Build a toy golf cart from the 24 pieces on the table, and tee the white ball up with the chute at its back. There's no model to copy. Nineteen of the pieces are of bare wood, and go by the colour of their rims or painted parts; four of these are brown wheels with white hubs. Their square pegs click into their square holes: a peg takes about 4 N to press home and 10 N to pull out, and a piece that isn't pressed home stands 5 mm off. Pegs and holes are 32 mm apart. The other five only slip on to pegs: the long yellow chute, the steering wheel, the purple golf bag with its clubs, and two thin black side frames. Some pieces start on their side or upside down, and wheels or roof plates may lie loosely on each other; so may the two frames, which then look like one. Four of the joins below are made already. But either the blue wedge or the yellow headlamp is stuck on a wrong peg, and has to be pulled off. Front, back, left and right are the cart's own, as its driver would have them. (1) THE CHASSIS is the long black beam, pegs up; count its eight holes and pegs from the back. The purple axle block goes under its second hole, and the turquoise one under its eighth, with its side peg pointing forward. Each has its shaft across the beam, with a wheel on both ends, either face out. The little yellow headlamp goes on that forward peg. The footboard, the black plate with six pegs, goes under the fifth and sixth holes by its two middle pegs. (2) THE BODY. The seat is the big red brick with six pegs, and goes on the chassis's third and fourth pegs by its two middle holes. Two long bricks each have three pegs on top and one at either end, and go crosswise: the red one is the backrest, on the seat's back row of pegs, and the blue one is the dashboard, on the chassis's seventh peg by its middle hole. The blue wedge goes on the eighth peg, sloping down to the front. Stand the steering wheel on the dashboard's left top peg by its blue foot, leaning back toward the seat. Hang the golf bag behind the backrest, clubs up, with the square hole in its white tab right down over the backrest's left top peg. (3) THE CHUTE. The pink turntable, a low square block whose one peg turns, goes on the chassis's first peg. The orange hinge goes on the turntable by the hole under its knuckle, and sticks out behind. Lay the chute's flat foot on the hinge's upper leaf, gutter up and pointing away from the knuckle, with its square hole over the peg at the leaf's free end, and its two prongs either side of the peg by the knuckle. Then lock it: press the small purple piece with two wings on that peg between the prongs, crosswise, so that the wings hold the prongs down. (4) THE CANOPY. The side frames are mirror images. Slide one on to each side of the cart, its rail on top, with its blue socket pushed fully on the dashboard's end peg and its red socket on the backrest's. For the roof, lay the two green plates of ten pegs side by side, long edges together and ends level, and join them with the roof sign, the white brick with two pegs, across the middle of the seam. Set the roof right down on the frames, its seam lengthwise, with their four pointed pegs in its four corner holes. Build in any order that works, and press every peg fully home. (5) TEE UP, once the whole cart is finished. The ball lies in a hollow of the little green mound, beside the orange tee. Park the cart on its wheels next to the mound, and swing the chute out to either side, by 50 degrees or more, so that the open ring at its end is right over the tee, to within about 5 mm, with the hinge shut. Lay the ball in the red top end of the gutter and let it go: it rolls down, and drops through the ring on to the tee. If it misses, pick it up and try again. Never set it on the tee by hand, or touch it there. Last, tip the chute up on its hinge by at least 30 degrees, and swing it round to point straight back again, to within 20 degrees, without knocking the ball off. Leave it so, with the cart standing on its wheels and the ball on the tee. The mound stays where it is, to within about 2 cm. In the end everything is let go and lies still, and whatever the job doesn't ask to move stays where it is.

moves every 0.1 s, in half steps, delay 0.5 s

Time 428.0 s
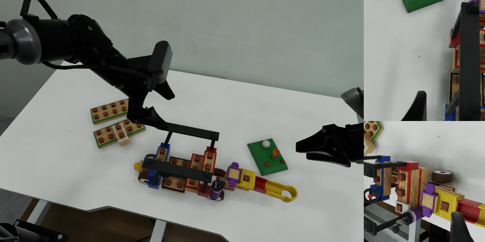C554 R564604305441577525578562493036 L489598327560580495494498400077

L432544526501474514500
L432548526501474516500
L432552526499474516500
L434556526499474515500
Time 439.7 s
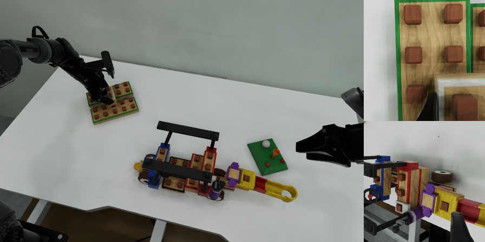C554 R565604305441577525578562493036 L436646378531594514538501408063

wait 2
L504502497
L506502499
L504504499
L502506500
L502508500
L502510500
L502508500
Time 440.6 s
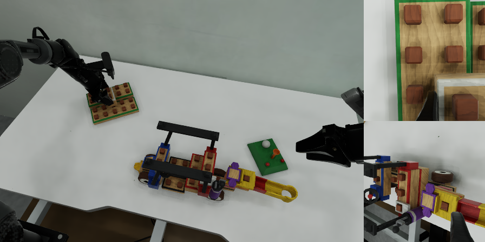C554 R565604305441577525578562493036 L436647378531594513538500408063

L502506500
hold
hold
hold
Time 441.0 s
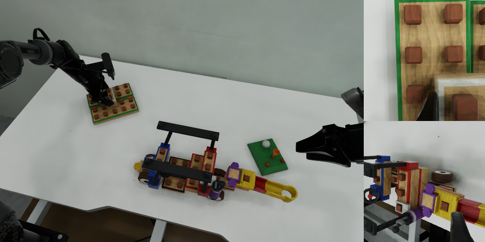C554 R565604305441577525578562493036 L437648378532594513539500408063

L498520492494502501490
L497538484490504500490
L497534484492504500490
L496538480490504502490
L498540478488504502490
L498538478488504502490
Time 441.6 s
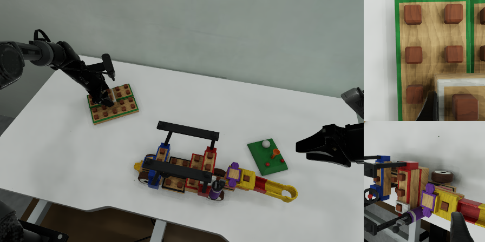C554 R565604305441577525578562493036 L436649378532594513539500408063

L498538478490502502490
L498514492496500501490
L499490504502500500490
L500494502
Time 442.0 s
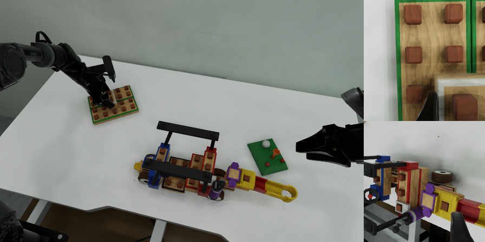C554 R565604305441577525578562493036 L437650378532594512538499407063

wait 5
L494468499
L488438500
L476400495500504500490
L465370491500506502490
L476358472500512502490
L492360453500516502490
L520374430500520500490
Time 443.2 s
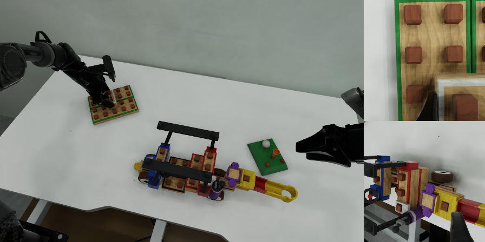C554 R565604305441577525578562493036 L436646377533594511537498407063

L540390414498522500490
L558406404498526500490
L569416400498528502490
L565432411500524502490
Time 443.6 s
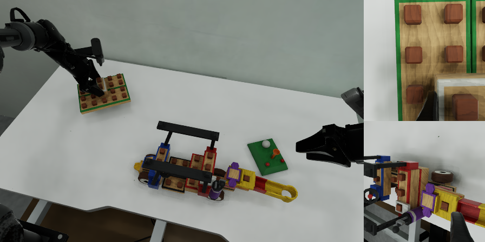C554 R565604305441577525578562493036 L433624374533594510532499405063

L558446423500522502490
L551454432498518502490
L535468452498512502490
L537472452498512502490
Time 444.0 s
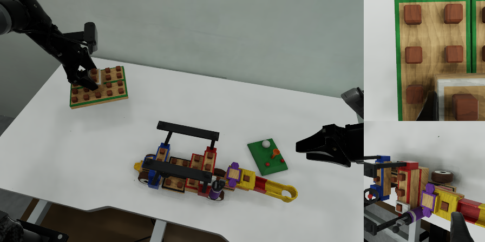C554 R565604305441577525578562493036 L441610361535593506521499402063

L542470445498512502490
L550466437498514502490
L539472451498510500490
L539476451500510500490
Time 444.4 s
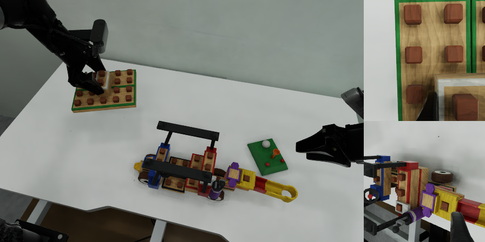C554 R565604305441577525578562493036 L450602350535593503510499400063

L544476446500510502490
L555474438498512502490
L542478455500508502490
L542480455498508502490
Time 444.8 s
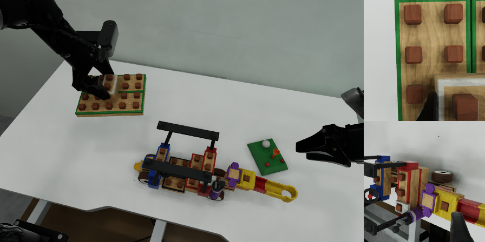C554 R565604305441577525578562493036 L458598342536593500502500400063

L547482450498510502490
L557480441500512502490
L541484453500508502490
L542486455500508502490
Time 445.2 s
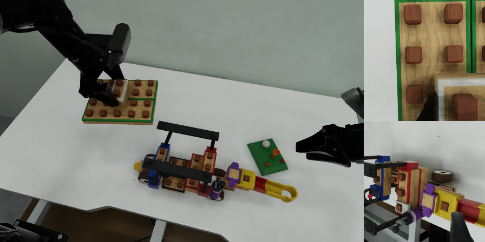C554 R565604305441577525578562493036 L467594334536593498495500400063

L550486453500508502490
L559486447500510502490
L545488460500506500490
L548490464502506500490
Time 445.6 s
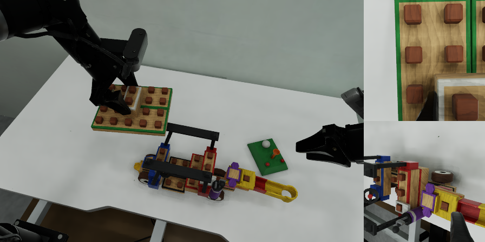C554 R565604305441577525578562493036 L476592326535593495489499401063

L554492464504506499490
L560492465504506499490
L554492473
L544504487
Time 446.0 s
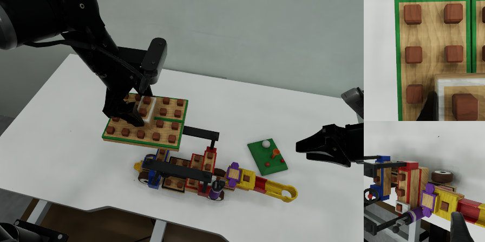C554 R565604305441577525578562493036 L484591318534594492483498402063

L536516495
L531518500504500499490
L525518501
L518516500
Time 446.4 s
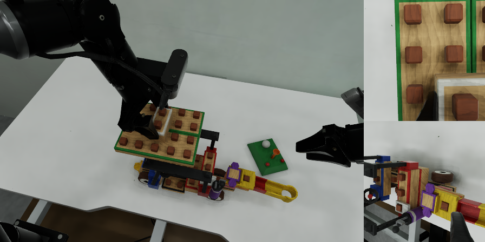C554 R565604305441577525578562493036 L493591311534594490478497402063

L516516499
L514514499
L514514499
L514514499
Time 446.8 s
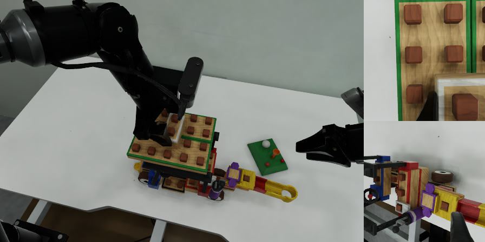C554 R565604305441577525578562493036 L497593310534594491478499403063

L512510500
L509506502
L505504503
L503502504
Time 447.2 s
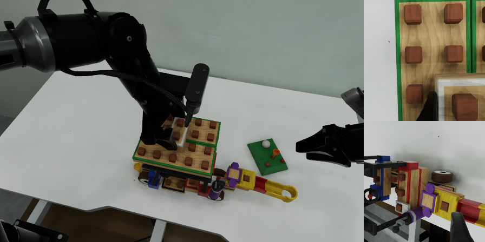C554 R565604305441577525578562493036 L499595309534594491478499403063

L503502504
L503502504
L501502504
hold
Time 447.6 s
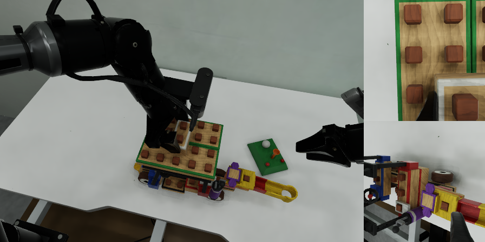C554 R565604305441577525578562493036 L500596308534594491478498403063

hold
hold
hold
L502504500
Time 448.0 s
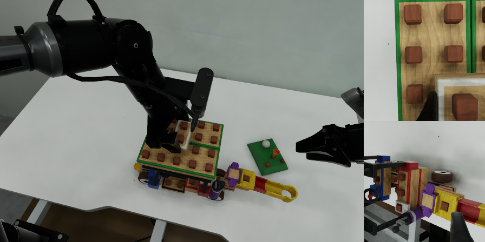C554 R565604305441577525578562493036 L501597309534594492478499402063

L502506500
L502508500
L502508500
L500504500
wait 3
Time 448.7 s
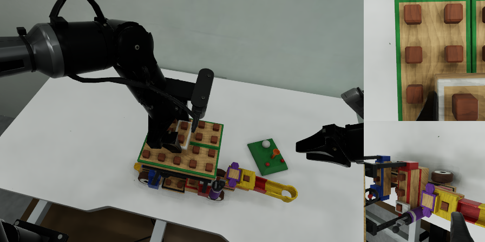C554 R565604305441577525578562493036 L501598309534594492478499402063

L500504500
L498508502
L498510502
L500510502
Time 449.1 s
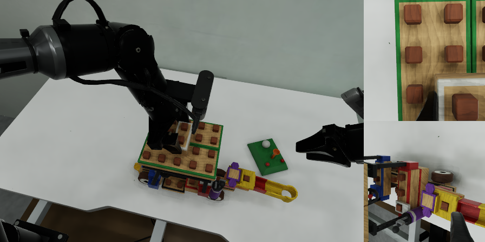C554 R565604305441577525578562493036 L501598309534594492479499402063

L500506502
hold
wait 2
L502506498498502500490
L503512495
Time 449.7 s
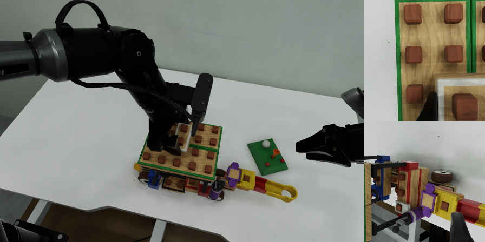C554 R565604305441577525578562493036 L501600309533594492479500402063

L501510496
L499508496
L501504496
L499504496
L499504496
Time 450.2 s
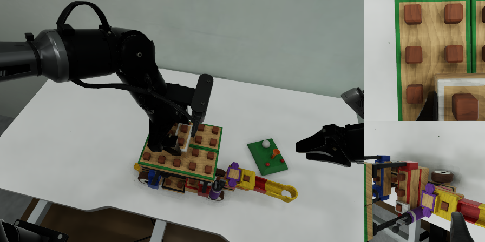C554 R565604305441577525578562493036 L501600309533594492478500402063

L502502498
L502498498
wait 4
L502500498500500500514
L502500498500500500511
L502500498500500500508
hold
hold
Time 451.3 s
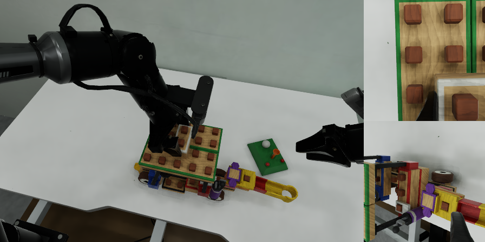C554 R565604305441577525578562493036 L501601309533594492478499402063

hold
hold
hold
hold
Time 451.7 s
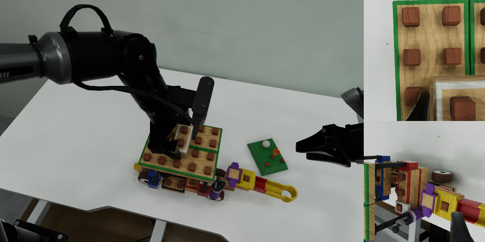C554 R565604305441577526578562493038 L501601308533594492477499403073

hold
R498504498496510499510 L488472502
R493506497491518498510 L478444504
R491510494484530499505 L466436511496488499500
R486510491479538498500 L455442517491476498500
R485510489477542499500 L449466521487466497500
R485512489477542497500 L453480520485460495500
R485514489477542497500 L455490517481456496500
R487514488477542497500 L452498516479456496500
R487514488477544497500 L452500516479456496500
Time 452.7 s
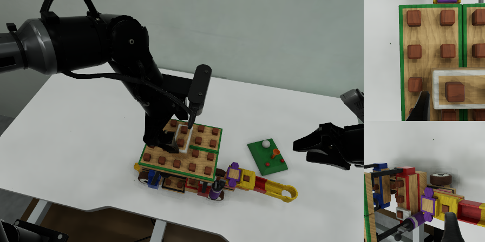C554 R564606305445579528576561478045 L498593310535593492482499402073

R487514488477544497500 L454498516479456496500
R487514488477544497500 L456498515478456494500
R489516488477544497500 L456500515478456494500
R490516490477544497500 L456502513478456494500
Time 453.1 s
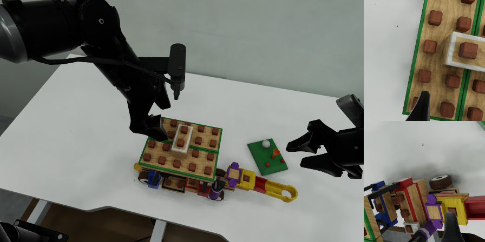C554 R561608304454584529567554450045 L490590314540591494509489401073

R489516488477544497500 L456502515478456494500
R489516488479544496500 L456500515478456494500
R489518488479544496500 L456500515480456494500
R489518488479544496500 L458502513478458492500
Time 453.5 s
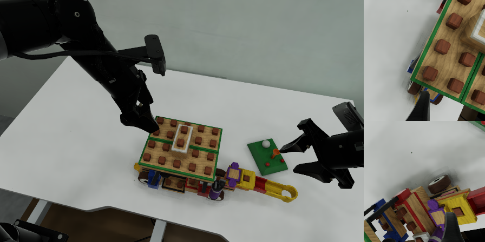C554 R558610302460588527555546431045 L484590317544590495530480407073

R489520488477542497500 L458504513478458492500
R489522488477542497500 L458504513478458492500
R489526488477544497500 L458504513478458492500
R490528490477544497500 L460504512478458492500
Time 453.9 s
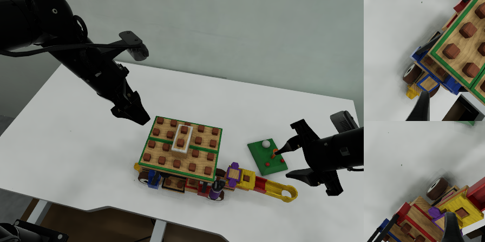C554 R556613301469592523534534412045 L476591321548588498554468422073

R490528490477544497500 L460506512478458490500
R488530490477542497500 L459506510478458490500
R488532492477542497500 L459506510478458490500
R489546494479542496500 L462508512478458490500
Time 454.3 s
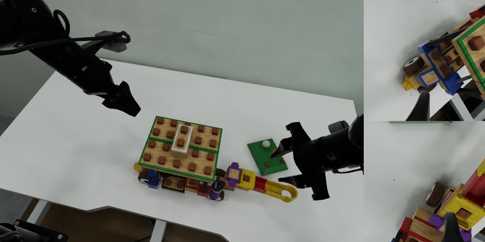C554 R553616299475595517512521403045 L470592325552585501569458441073

R489560496479542496500 L462510512477458488500
R494544499487528497500 L462512514475458489500
R498524498493514497500 L460514514475458489500
R502508498 L462520514473460489500
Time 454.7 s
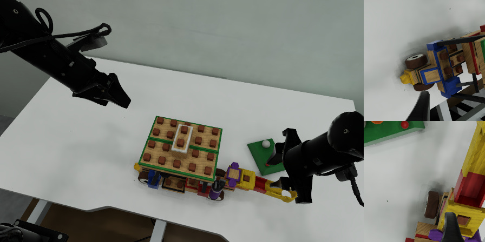C554 R551620297479597510492508401045 L464593328555583504578450462073

R502504498 L462524512473460487500
R502504498 L464528512471462488500
R502504498 L467528511473466487500
R502504498 L477524507478476490500
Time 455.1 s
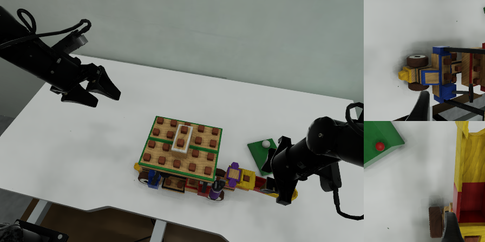C554 R550627297482598504474499403045 L457594331558581509581443487073

R500504498 L484524501482482491500
R499502496 L489524498482488493500
R499502496 L491524498485490495500
L491522498485492495500
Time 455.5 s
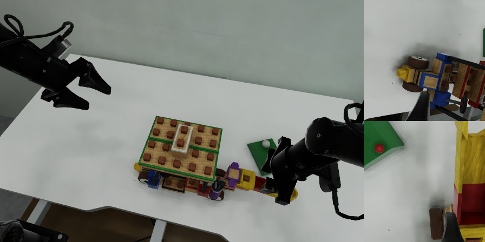C554 R550627297482598504474500403045 L451598334561578511577438515073

L491520498487492495500
L491520498487492495500
L491520498487492495500
L495516495489496496500
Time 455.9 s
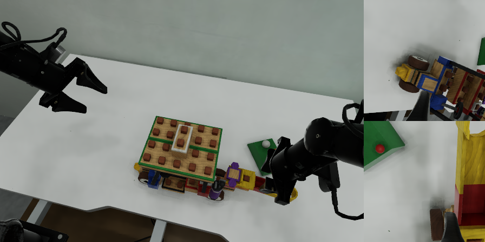C554 R550627297483598504474500403045 L449601334562578510574437524073

L497510495493498497500
L499506494
L499504494
L499504494
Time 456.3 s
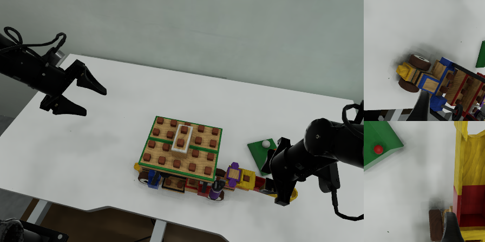C554 R550628297483598504474499403045 L448603335563577509572437531073

L499504494
L499504494
L501504494
L501502496
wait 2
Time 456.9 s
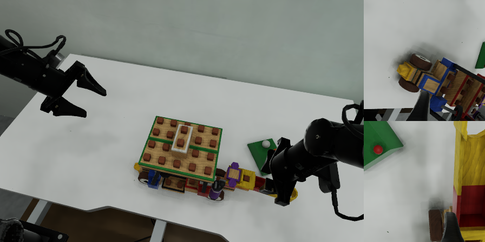C554 R550628297483598504474499403045 L448604335564577508571438533073

hold
hold
R498514502
R495526503
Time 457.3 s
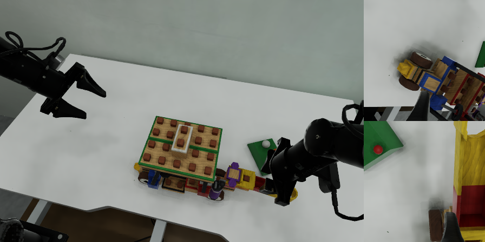C554 R550628297483598504474499403045 L448605334564576507570438534073

R493530504502498500500
R492528502
R493522504
R495520503
R494520501
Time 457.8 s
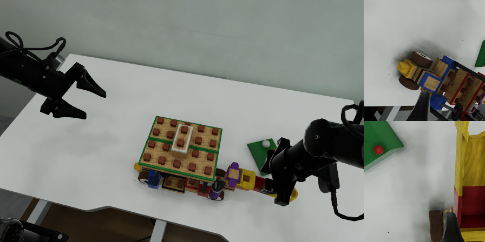C554 R550629297483599504474500403045 L448605334564576507570438534073

R494520501
R494518501
R496514501
R496508499
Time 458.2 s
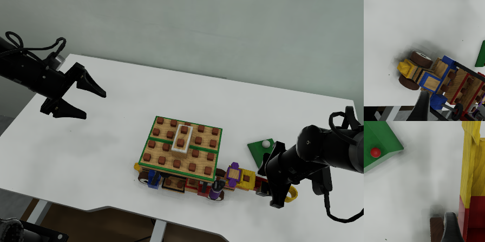C554 R549634297484599505475501403045 L448605334564576507570438534073

R496504499
hold
hold
R498502498498502502494
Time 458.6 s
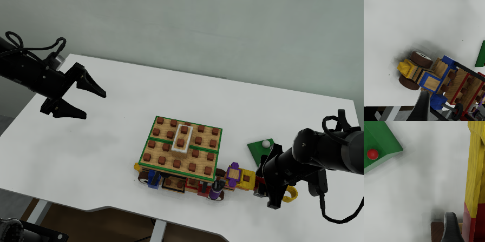C554 R549636297484599505475501403045 L448605334564576507570438534073

R498502500498502502494
R500500500500500500488
R502500500500500500488
R502500500500500500488
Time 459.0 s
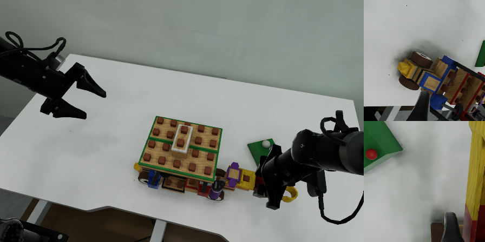C554 R549636297484599505475501403045 L448605334564576507570438534073

R502500500500500500488
R500500500500500500494
R500500500500500500494
R500500500500500500494
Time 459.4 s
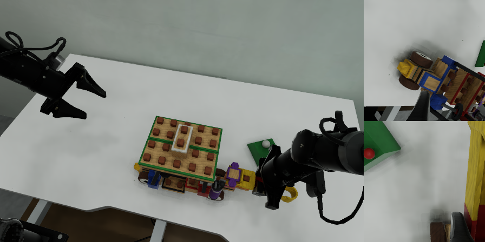C554 R548637297483598505475500403032 L448605334564576507570438534073

R500500500500500500504
hold
hold
R505500505500492500500
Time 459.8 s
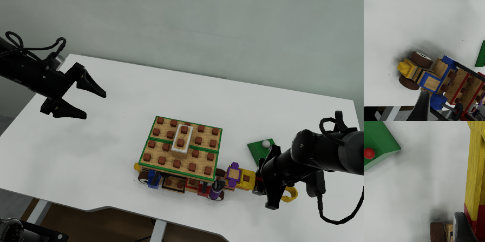C554 R548637297483598505475500403032 L448605334564576507570438534073

R508500509500482500500
R513500516500470500500
R516500519500462500500
R519498521498460500500
R519498523498458500500
R517498523500458498500
R517498523500456498500
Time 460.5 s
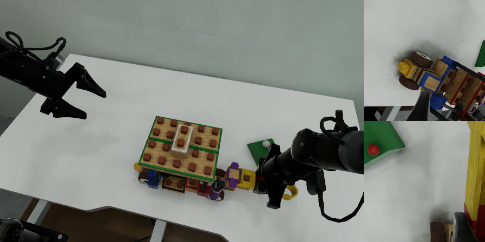C554 R549637298483598504483501401032 L448605334564576507570438534073

R517498523500456498500
R517498523500456498500
R517498521500456498500
R515498522500456498500
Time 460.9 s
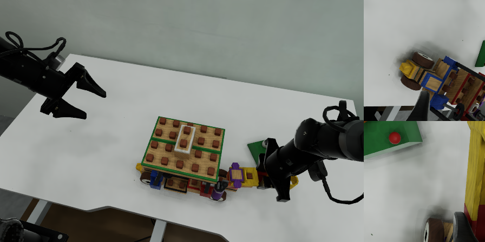C554 R551637302481598500505501400032 L448605334564576507570438534073

R512498520500456498500
R512498520500456498500
R511498512500470498500
R511498512500468498500
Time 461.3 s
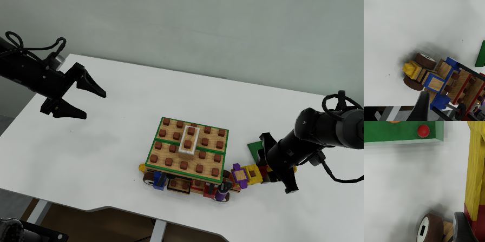C554 R553637305482598495532501405032 L448605334564576507570438534073

R509498514500464498500
R508498517500458498500
R508498517499456496500
R504498511499468496500
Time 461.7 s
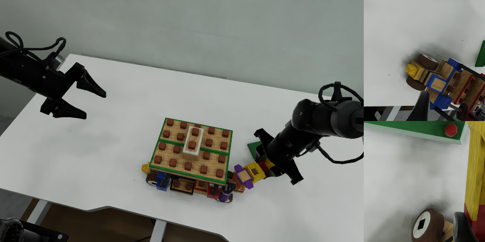C554 R553637308483598492549502413032 L448605334564576507570438534073

R506498507500482498500
R503498505500492498500
R503498504
R503498504
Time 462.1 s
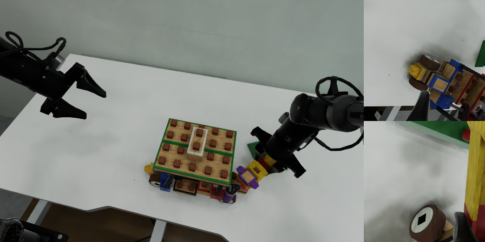C554 R554637310485598489566502425032 L448605334564576507570438534073

R503498504
R503498504
R502498502
hold
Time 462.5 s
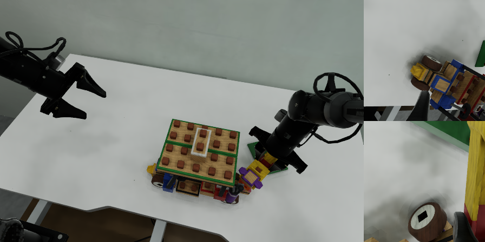C554 R554637311485598488569501428032 L448605334564576507570438534073

hold
hold
hold
R507498503502496500500
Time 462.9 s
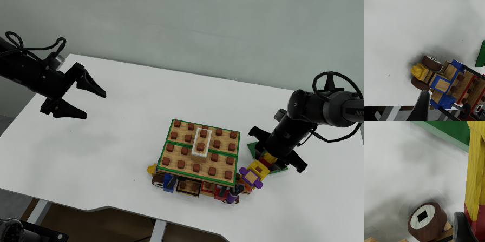C554 R554637311486598487570501429032 L448605334564576507570438534073

R513498502502492500500
R516498501504490497500
R514498499502492498500
R512498500
R510498500
R506498499
